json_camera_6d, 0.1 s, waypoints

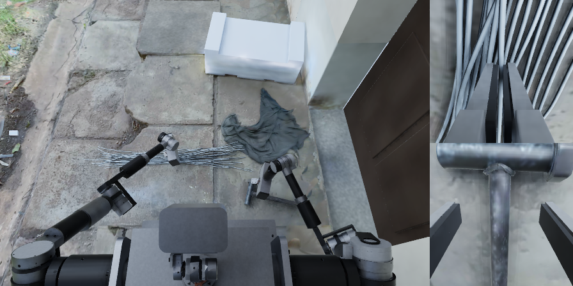R 219 226 1343, -7 45 89, 23 -86 46, 46. L -211 78 1533, 11 35 93, -24 -90 37, 2. Camera 1412, -2 -47 -88
{"right": {"position": [0.219, 0.226, 1.343], "rotation": [-0.970, -0.240, 0.044, 0.233, -0.859, 0.455], "gripper": 0.046}, "left": {"position": [-0.211, 0.078, 1.533], "rotation": [-0.965, 0.264, 0.012, -0.241, -0.898, 0.368], "gripper": 0.002}}

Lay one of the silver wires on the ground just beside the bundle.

{"right": {"position": [0.220, 0.227, 1.346], "rotation": [-0.970, -0.235, 0.062, 0.237, -0.857, 0.458], "gripper": 0.047}, "left": {"position": [-0.211, 0.076, 1.530], "rotation": [-0.967, 0.255, 0.021, -0.230, -0.901, 0.367], "gripper": 0.000}}
